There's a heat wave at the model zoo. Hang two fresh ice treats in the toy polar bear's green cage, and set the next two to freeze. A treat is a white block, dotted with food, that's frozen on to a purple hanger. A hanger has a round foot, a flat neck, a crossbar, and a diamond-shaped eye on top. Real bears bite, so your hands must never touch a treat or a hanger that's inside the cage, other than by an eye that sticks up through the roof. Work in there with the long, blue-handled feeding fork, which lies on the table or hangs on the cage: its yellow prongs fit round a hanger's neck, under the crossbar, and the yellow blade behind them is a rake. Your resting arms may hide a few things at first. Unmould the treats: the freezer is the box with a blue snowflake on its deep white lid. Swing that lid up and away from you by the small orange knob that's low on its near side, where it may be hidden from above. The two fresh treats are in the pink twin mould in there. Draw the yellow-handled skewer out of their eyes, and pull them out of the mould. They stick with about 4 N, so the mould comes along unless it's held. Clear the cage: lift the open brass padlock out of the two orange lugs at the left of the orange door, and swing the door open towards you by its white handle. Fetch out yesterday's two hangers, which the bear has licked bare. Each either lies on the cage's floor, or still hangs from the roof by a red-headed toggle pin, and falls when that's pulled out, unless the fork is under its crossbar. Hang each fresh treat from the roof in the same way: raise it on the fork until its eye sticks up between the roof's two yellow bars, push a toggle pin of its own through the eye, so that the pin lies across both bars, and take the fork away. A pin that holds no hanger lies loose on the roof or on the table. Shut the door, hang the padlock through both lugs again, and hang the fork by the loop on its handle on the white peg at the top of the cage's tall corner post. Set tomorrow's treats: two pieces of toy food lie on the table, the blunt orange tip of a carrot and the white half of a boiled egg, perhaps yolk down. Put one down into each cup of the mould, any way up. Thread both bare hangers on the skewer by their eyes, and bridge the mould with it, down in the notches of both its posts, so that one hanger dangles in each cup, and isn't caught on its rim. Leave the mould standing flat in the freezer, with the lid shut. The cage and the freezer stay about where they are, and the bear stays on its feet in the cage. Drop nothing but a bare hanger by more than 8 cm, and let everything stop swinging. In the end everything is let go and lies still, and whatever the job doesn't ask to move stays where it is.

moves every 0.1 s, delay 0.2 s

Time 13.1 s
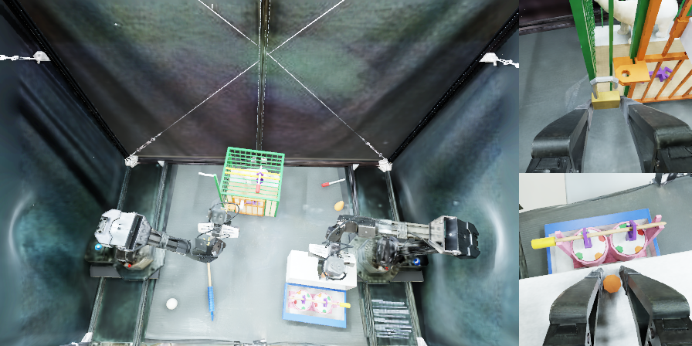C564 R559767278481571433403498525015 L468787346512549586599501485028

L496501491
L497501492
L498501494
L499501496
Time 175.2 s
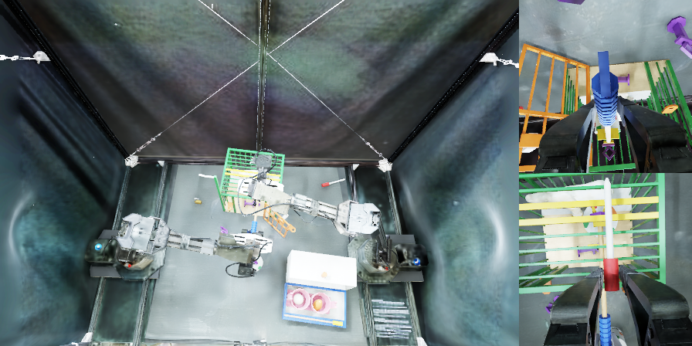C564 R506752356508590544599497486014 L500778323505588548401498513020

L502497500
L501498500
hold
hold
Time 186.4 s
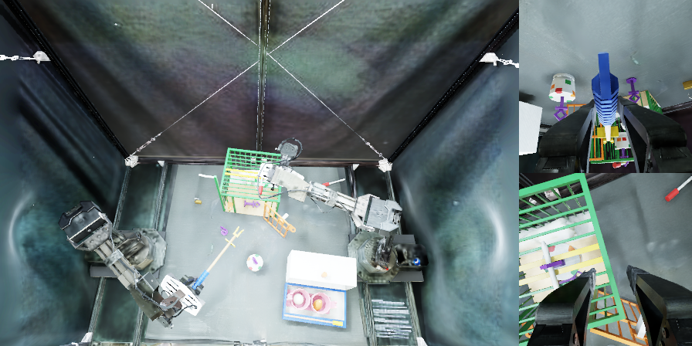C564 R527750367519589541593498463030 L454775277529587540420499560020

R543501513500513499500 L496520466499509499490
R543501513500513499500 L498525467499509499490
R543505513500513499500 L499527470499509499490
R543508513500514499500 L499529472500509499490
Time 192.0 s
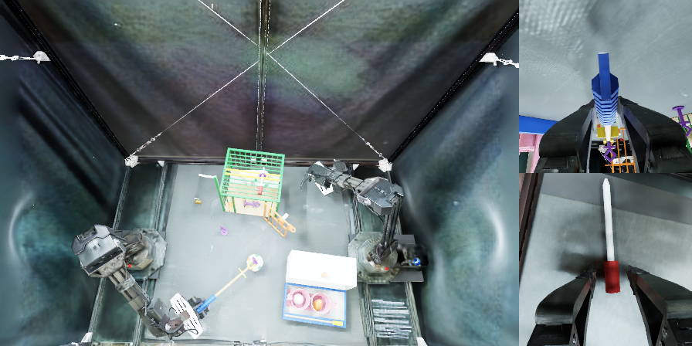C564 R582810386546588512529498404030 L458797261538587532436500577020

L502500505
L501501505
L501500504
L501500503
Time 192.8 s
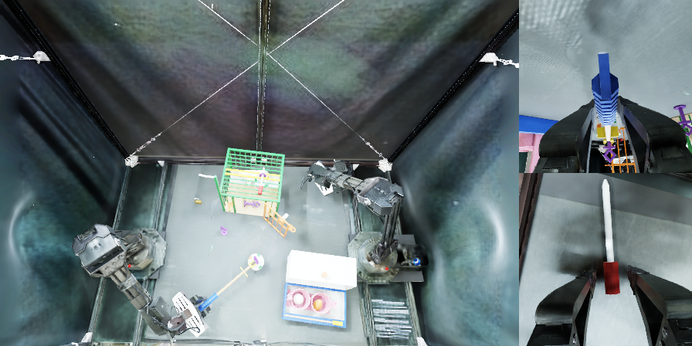C564 R582810386546588513529499404030 L460797262538587532436500577020

hold
hold
hold
hold
hold
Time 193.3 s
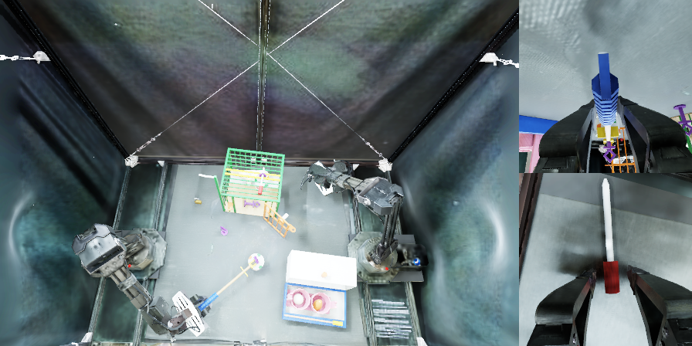C564 R582810386546588513529499404030 L460797263538587532436500577020

R500500501500500500471 L500500502
R500500500500500500471 L502500503
R500500500500500500484 L504500504
R500500500500500500487 L505500505
R500500500500500500487 L505500504
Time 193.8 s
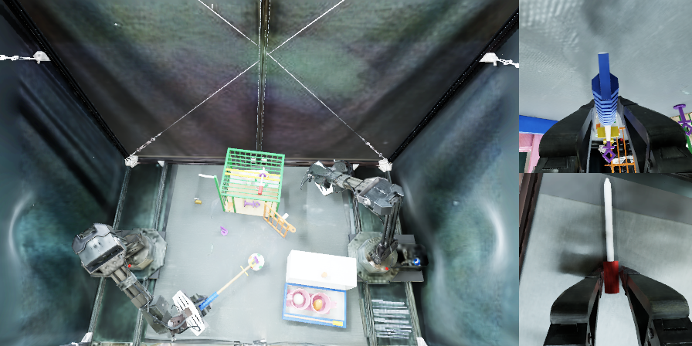C564 R582810386546588513529499404014 L460797263538587532436499577020

R500500500500500500487 L505500504
L503500502
L502500501
R499487500
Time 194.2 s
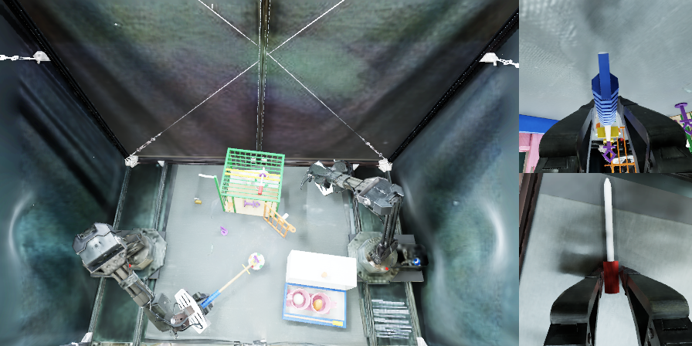C564 R582810386546588513529499404014 L462797265538587532436499577020

R499475500
R491464500501499501490
R483457501503497502490
R479457500503496503490
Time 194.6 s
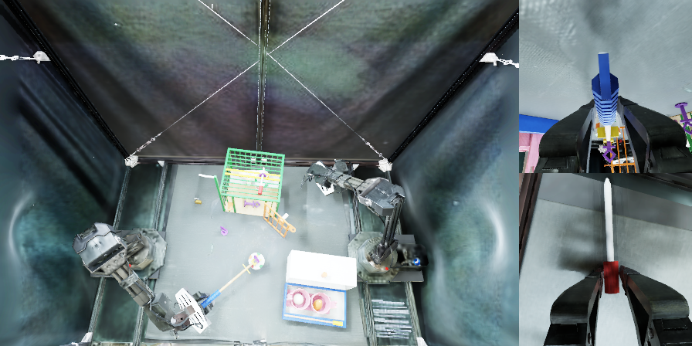C564 R583806385548587511528497404014 L462797265538587532436499577020

R477456499503496503490
R478456499503496503490
R478455499503496503490
R477455499503495503490
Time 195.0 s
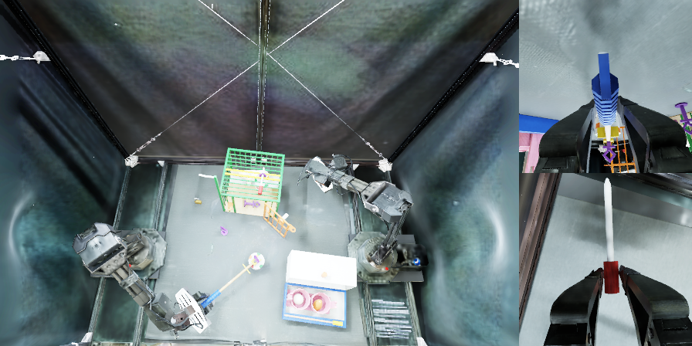C564 R577794384547587514532498405014 L462797265538587532436499577020

R477455499503494503490
R477455499503494503490
R478455499503493504490
R478454499504492504490
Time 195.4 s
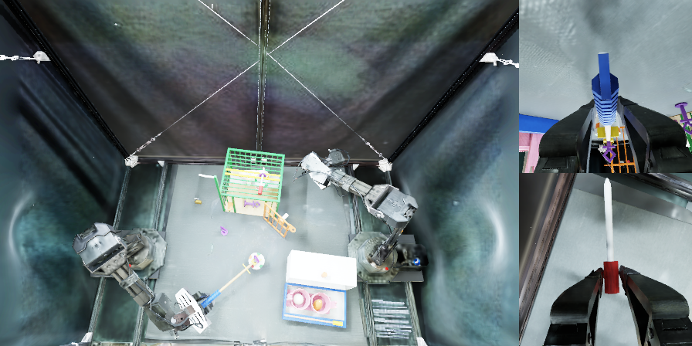C564 R570781383545587518538500408014 L462797265538587532436499577020

R479454498504492504490
R478454498504492504490
R477454498504491504490
R478455498504491504490
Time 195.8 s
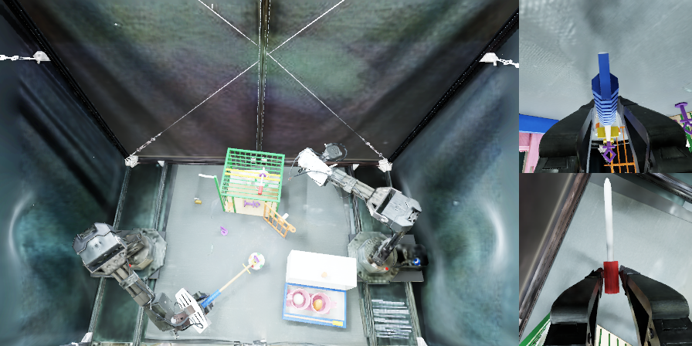C564 R563768381541588524547502412014 L462797265538587532436499577020

R474458496505490504490
R470461494505490505490
R468464493505489505490
R464475491504489505490
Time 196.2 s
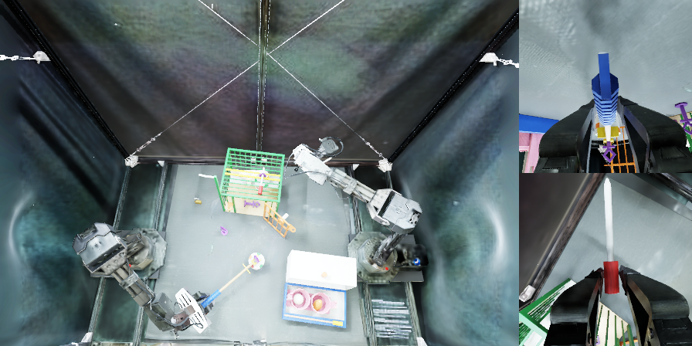C564 R555756380536588530556506417014 L462797265538587532436499577020

R461485489503488504490
R459492488503488504490
R458493488504487505490
R458495488503487505490
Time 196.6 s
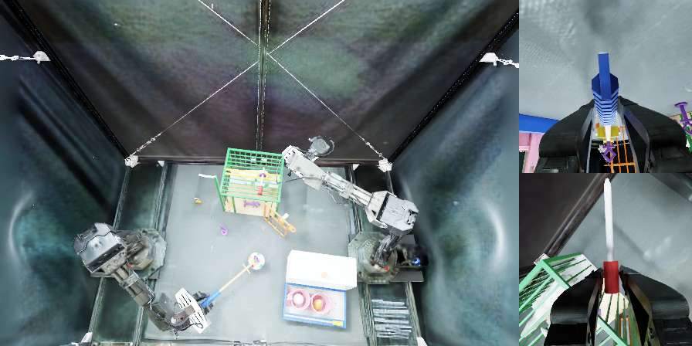C564 R543749375527589537566511426014 L462797265538587532436499577020

R458495488503487505490
R458494488503487505490
R457494488503486505490
R458494488503487506490
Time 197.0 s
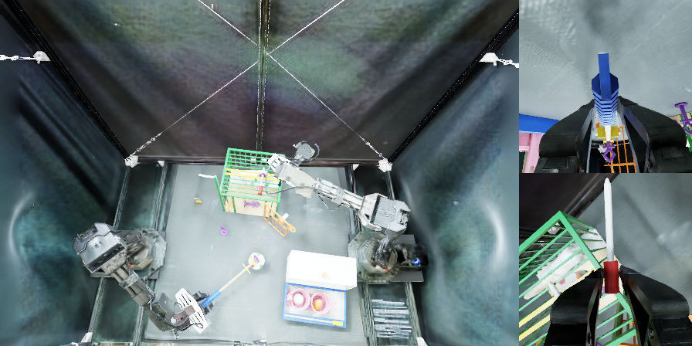C564 R529749370518589543576515437014 L462797265538587532436499577020

R457493487503486506490
R457493487503486506490
R457493487503486506490
R457494486502485507490
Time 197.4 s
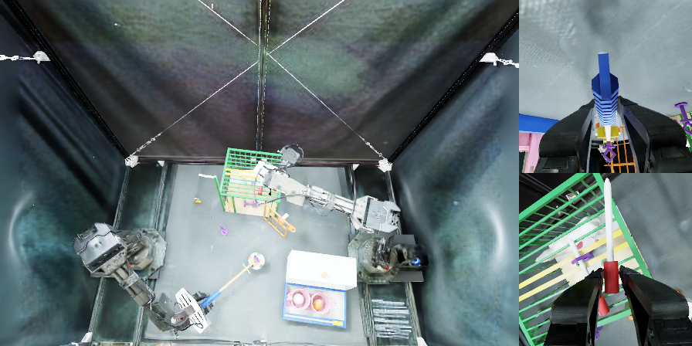C564 R515749365507588547584520450014 L462797265538587532436499577020

R459494488502485507490
R462494489501487507490
R473493493501491506490
R478495497501492505490
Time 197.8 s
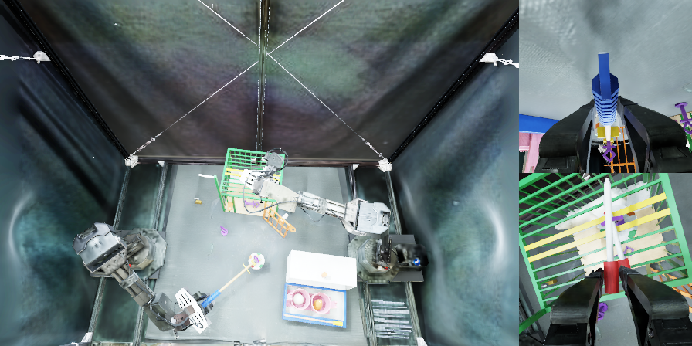C564 R501750360494588548590525465014 L462797265538587532436499577020

R480496499501492505490
R481498499501492505490
R483496499501493505490
R486495499501494504490
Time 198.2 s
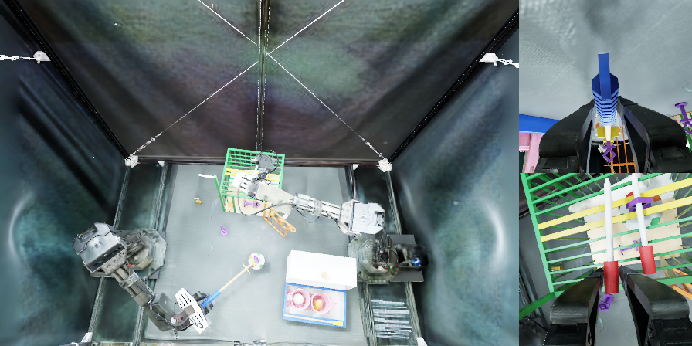C564 R495752359487587547592528473014 L462797265538587532436499577020

R487495500501495504490
R488495500501496504490
R488493500501496504490
R488493499501495504490
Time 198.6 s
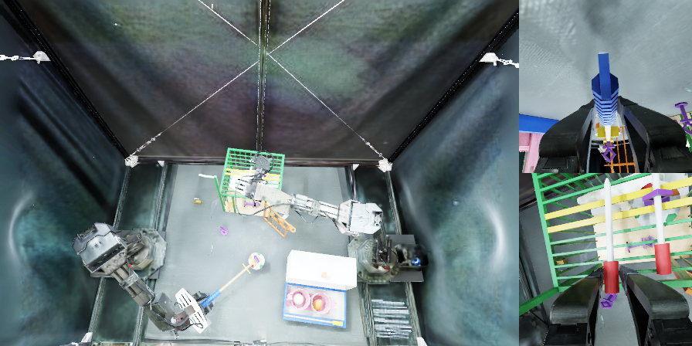C564 R491754358483587546593530478014 L462797265538587532436499577020

R490492499501496504490
R492491500501498504490
R495490500501499503490
R496490500501498503490
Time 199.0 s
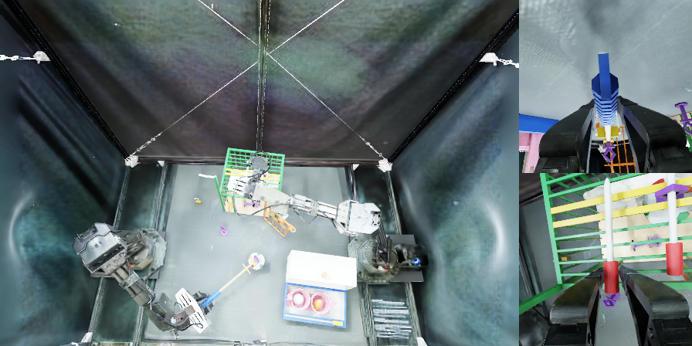C564 R489754358480587546593531481014 L462797265538587532436499577020

R496489500501498503490
R496490500501499503490
R497490500
R498492500
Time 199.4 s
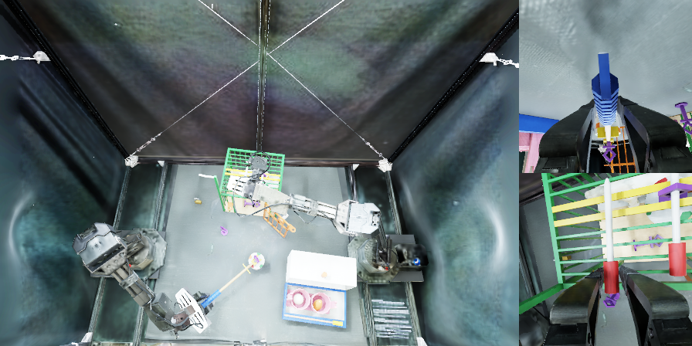C564 R488754358479587546593532482014 L462797265538587532436499577020

R499495500
R500496500
R500496500
R500497500
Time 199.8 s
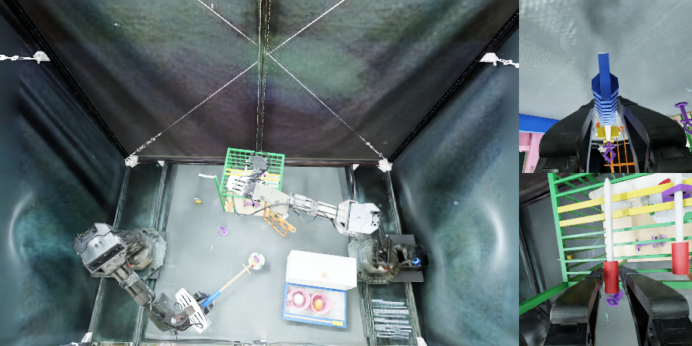C564 R487753358478586546593533483014 L462797265538587532436500577020

R500497500
R501498500
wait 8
L502494502
L504488505
L504477506
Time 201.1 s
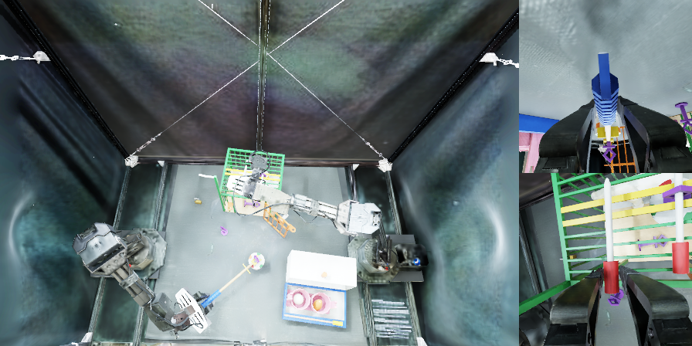C564 R487752358477586546592534483014 L462797265538587532436499577020

L502468506
L494464517499491499490
L487462528499483498490
L487469536500480499490
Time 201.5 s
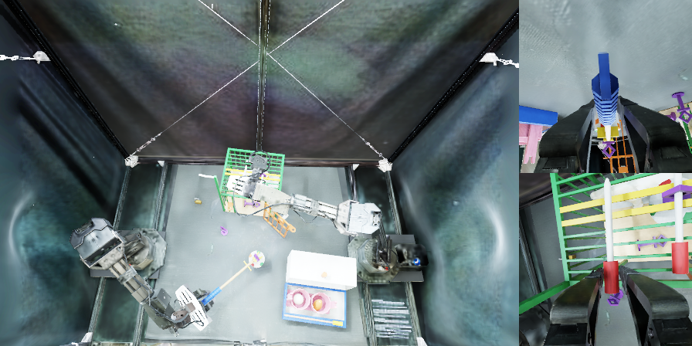C564 R487752358477586546593534483014 L463790268537587533435499576020

L491475538499479499490
L496484529499485499490
L505491528500485499490
L512496531500483499490
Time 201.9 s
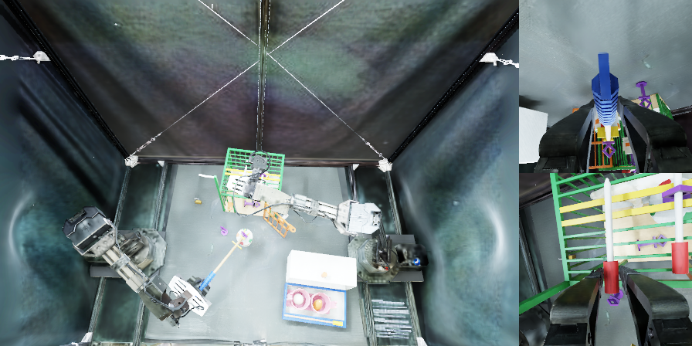C564 R487752358477586546593534483014 L459780280529587541419499559020

L513498527500485499490
L521499521500486500490
L529500516500487500490
L526499512500489500490
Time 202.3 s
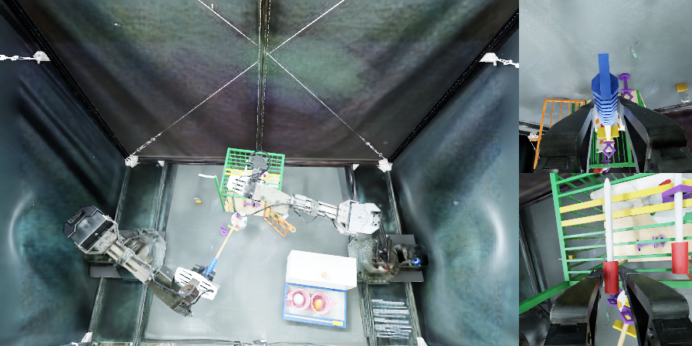C564 R487752358477586546593534483014 L463779290522586545410500543020

L521499520500493500490
L518499528500496500490
L514499527500497499490
L517498528501495499490
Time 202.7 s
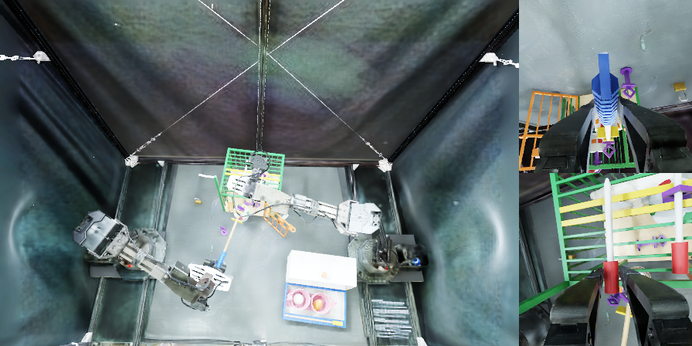C564 R487752358477586546593534483014 L471779296516587547405500532020

L520497529500494499490
L516497523500495500490
L516497524500494500490
L517496523500494500490
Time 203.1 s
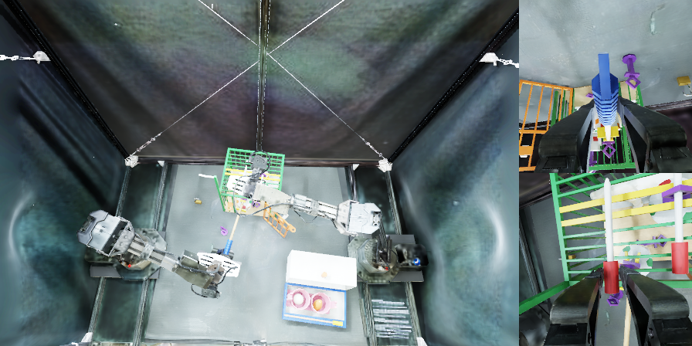C564 R487753358477586546593534483014 L476779307513587548403500526020

L515497520500494500490
L509496520500495499490
L505495517499496499490
L503495516499497500490
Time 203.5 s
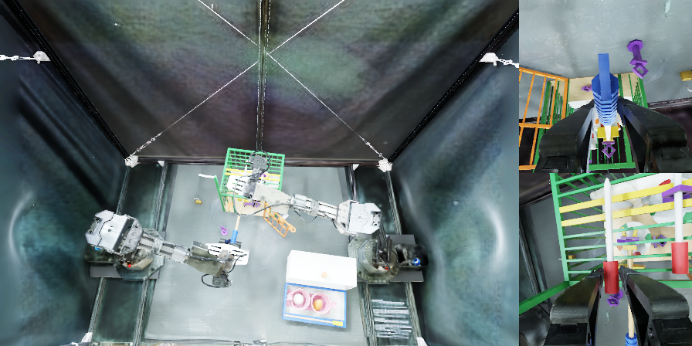C564 R487753358477586546593534483014 L481778315509587549402500518020

L503496514
L502496511500499500490
L502496509
L502496508501500499490
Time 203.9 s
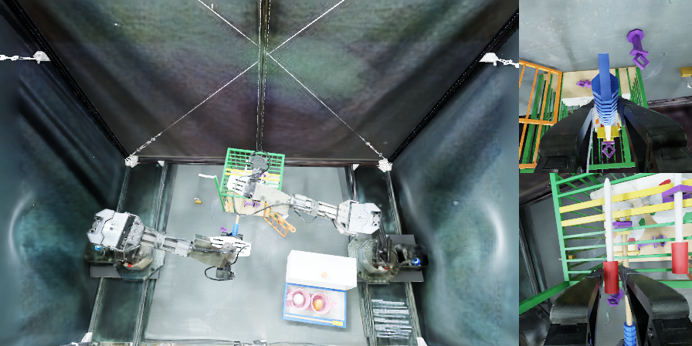C564 R487753358477586546593534483014 L482778321507587549401500514020

L502496508
L503496508501500499490
L502497507
L502497504
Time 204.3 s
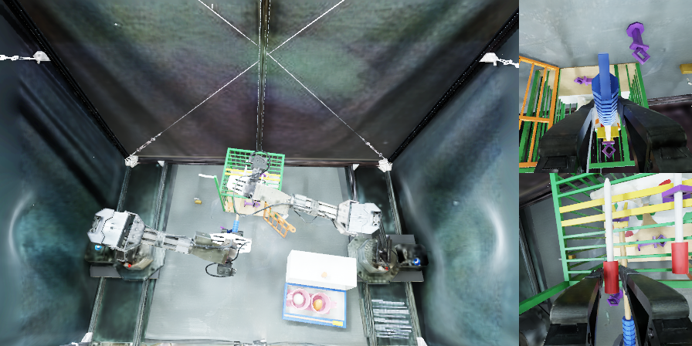C564 R487753358477586546593534483014 L482777324506587549401499513020

L502497502
L502497500
L502497500
L502497500
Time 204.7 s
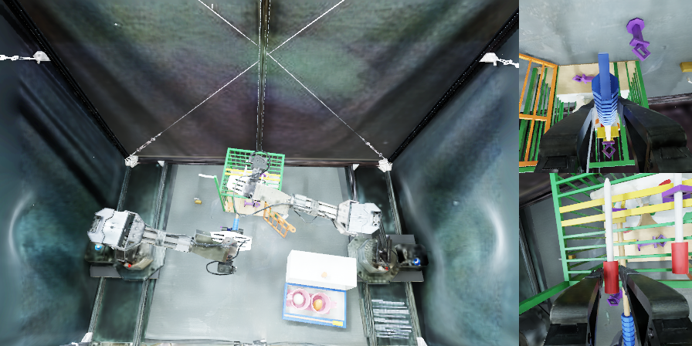C564 R487753358477586546593534483014 L483777325506587550401500513020

L502497500
L501498500
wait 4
R495500487500498500490 L501496499
R492498477500497500490 L500494498
R492498477500497500490 L500495497
R493501480 L499492498
R494504486501499501490 L500487498
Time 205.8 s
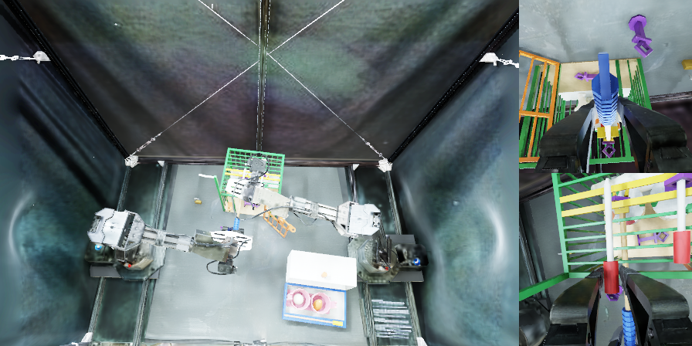C564 R486753354477586546593533485014 L483776325507586550401500513020

R497504492 L500489498
R499508497 L499490498
R500511501 L499491497
R501510503 L499491497
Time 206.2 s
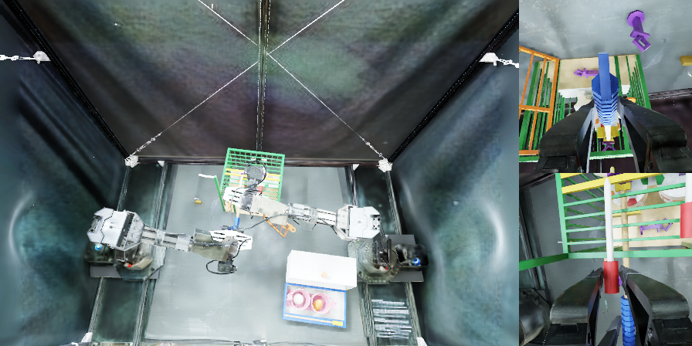C564 R484754349476586546593534487014 L483773325506586550401499513020

R501508503 L499491498
R501506503 L500492498
R501502504 L500492497
R501500503 L499491498
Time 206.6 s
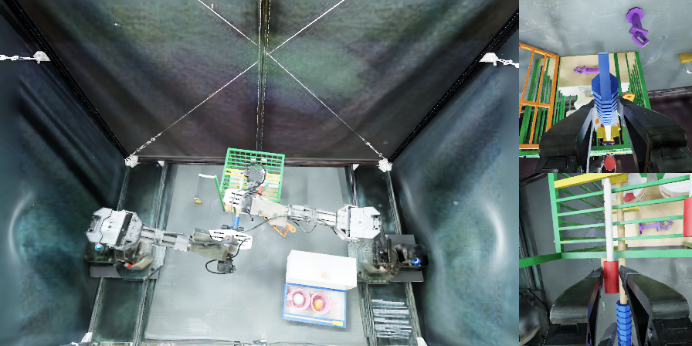C564 R484758348475586545593534487014 L483771325506586550401499513020

R501499504 L499490497
R501499503 L500491497
R501499504 L500494497
R501499503 L499495498
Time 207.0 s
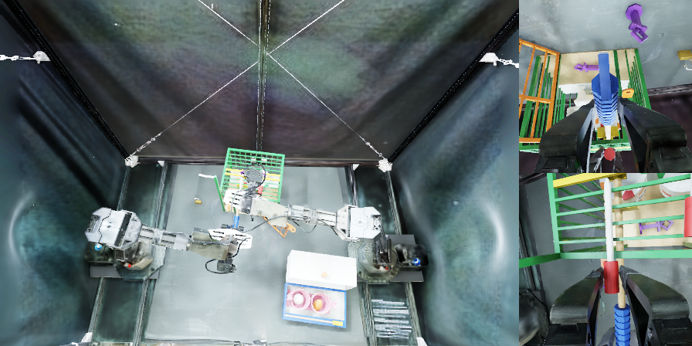C564 R484758348475586546593534487014 L483769325506586550401499513020

R501500503 L499497498
L499497497
L499497497
L499497497
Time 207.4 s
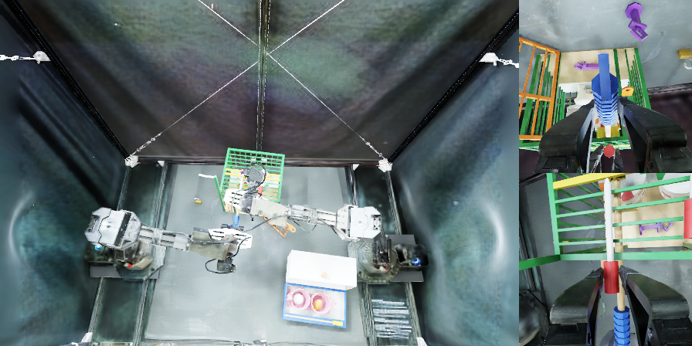C564 R484758349475586546593534487014 L483768325506586550401500513020

L499498499
hold
hold
hold
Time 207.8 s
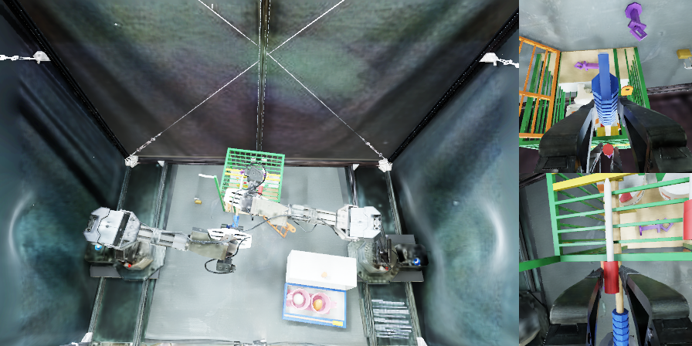C564 R484758349475585546593534487014 L483768325507586550401500513020

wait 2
R501500505500501500490
R502501509
R502500511
R502501512
R502501512
R502502512
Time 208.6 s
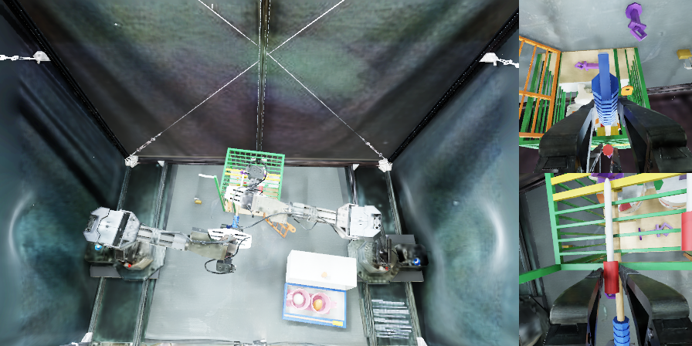C564 R485758352476585546593534485014 L483768325507586550401500513020

R501501509
R501502509
R501503509
R501503509
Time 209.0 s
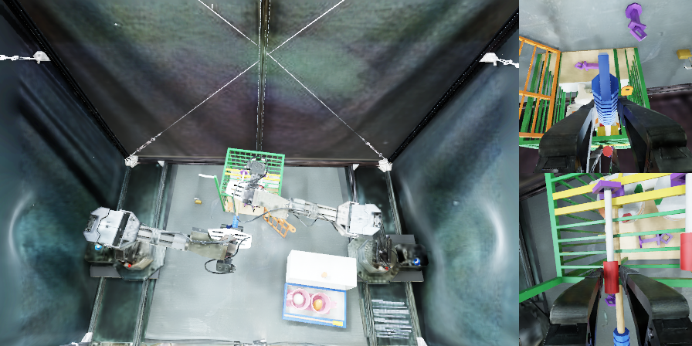C564 R486758356476585546593534485014 L483768325507587550401500513020

R500503508
R499503508
R498504507
R498504507
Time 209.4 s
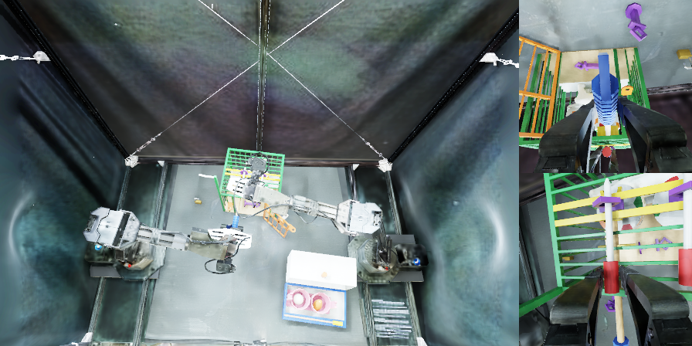C564 R487758359476585546593535485014 L483768325507587550401500513020

R497504504
R497503502
R496503500
R496503500
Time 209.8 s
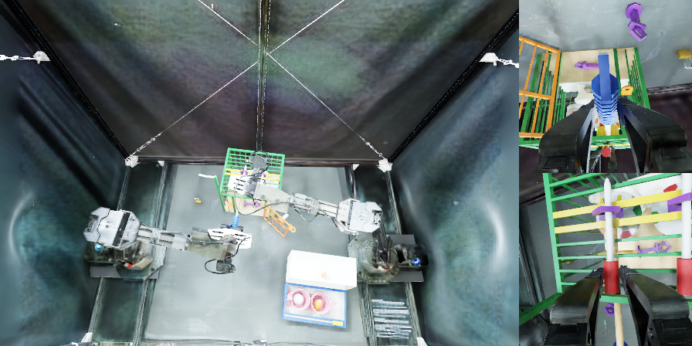C564 R487758361476585546593534485014 L483768325507586550401500513020

R496503500
R496503500
R497504500
R498504500
R499503500
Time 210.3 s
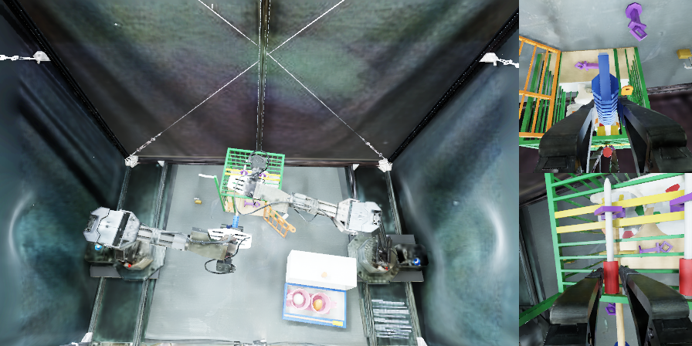C564 R487758361475585546593535486014 L483768325507586550401500513020

R499502500
R500502500
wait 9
R500501500500500500517 L501507499503500500490
R500501500500500500517 L501515498505500500490
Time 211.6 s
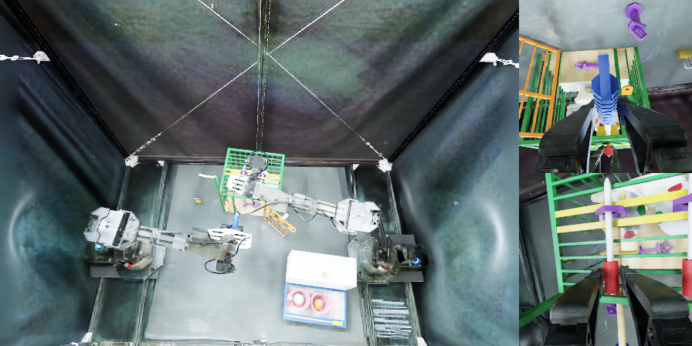C564 R486758361475585546593535486014 L483768325507586550401500513020

R500500500500500500513 L501517498504501500490
L501515499
L500510500
L500508499
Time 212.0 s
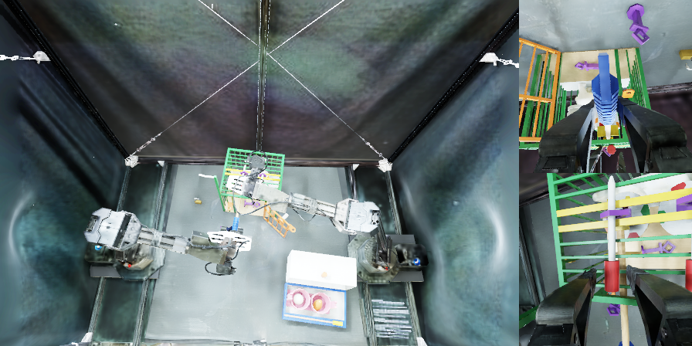C564 R486758361475585546593535486029 L483770324508584553401501514020

R501490500 L500507494
R501480500 L500506488
R499471500 L499506481
R498467501 L498505476
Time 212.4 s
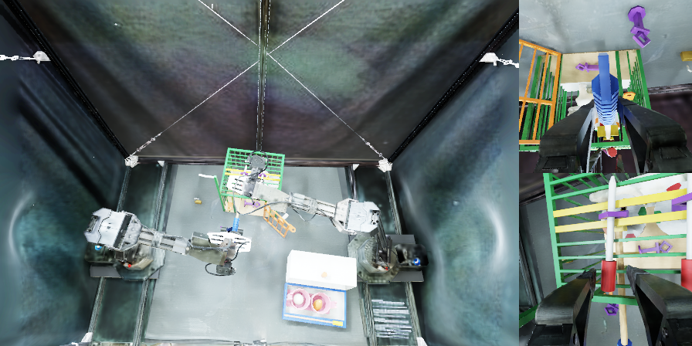C564 R487758361477586546593533486029 L483771324508584553401501514020

R498477501 L504504478
R498487501 L510504479
R497492501 L509504479499504500490
R497494501 L505504477499507500490
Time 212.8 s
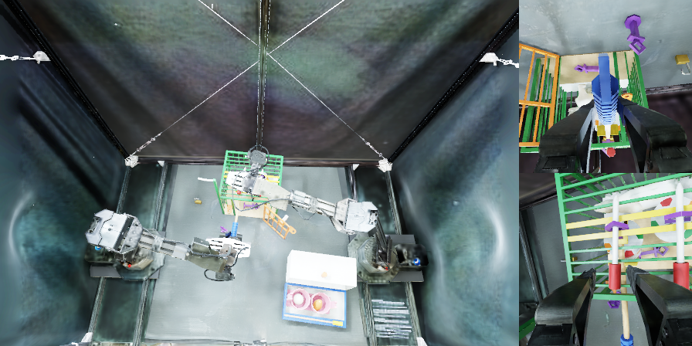C564 R487750361477586546593533485030 L482772320507583555401500512020

R498496501 L496504466498511500490
R499498500 L487506457498515500490
R499498500 L486505464499512501490
R499498499 L484503472500508501490
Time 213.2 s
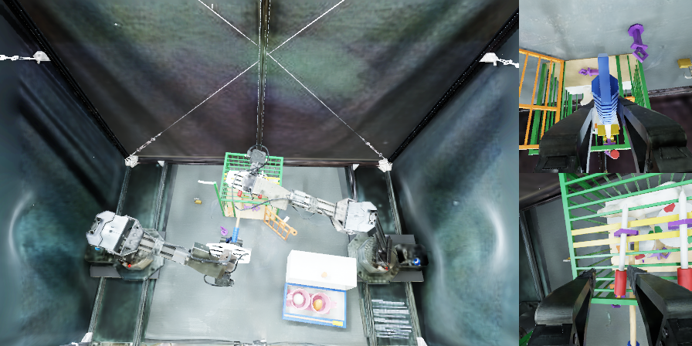C564 R486749361476586546593534486030 L482773313510584554402500519020

L483503477500505501490
L484503475500506500490
L486503479500505500490
L488503485
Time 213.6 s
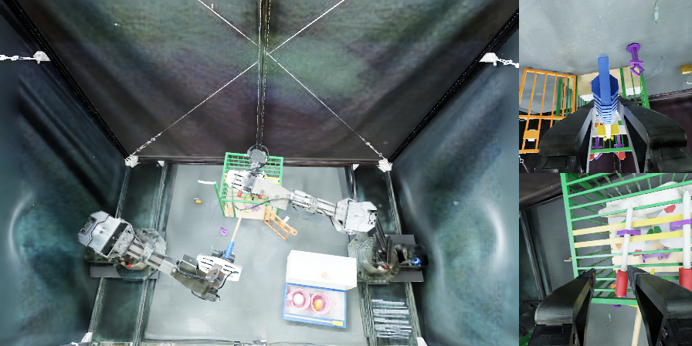C564 R486749361476585546593534486030 L477773302517584552405500531020

L490502489
L492502490
L493503491
L493503492
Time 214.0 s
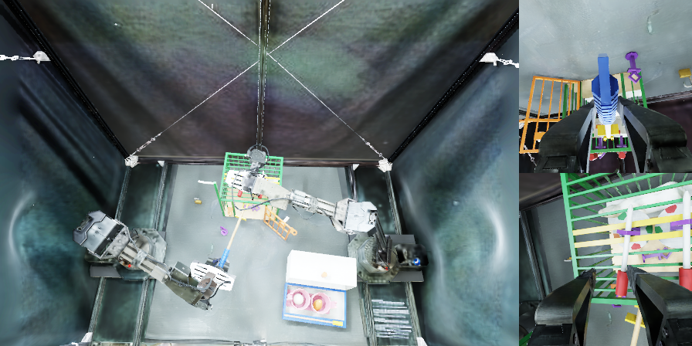C564 R486749361476585546593534486030 L473773296519584551406500534020

L493503492
L493502493
L494503493
L496502496
